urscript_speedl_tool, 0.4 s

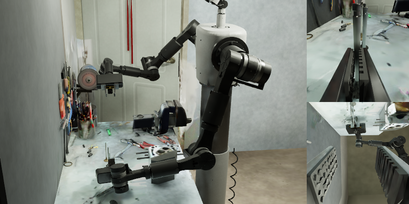R -231 630 1858, 13 40 -91, 99 -2 13, 38. L -197 845 1452, -27 22 94, 96 1 27, 5. Camera 909, 0 34 94, 100 0 0

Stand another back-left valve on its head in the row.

speedl(in_tool([0.000, 0.000, 0.000, 0.00, 0.00, 0.00]), a=5) # right
rq_move(133) # right
speedl(in_tool([-0.017, 0.002, 0.005, 0.00, 0.00, 0.00]), a=5) # left
rq_move(191) # left
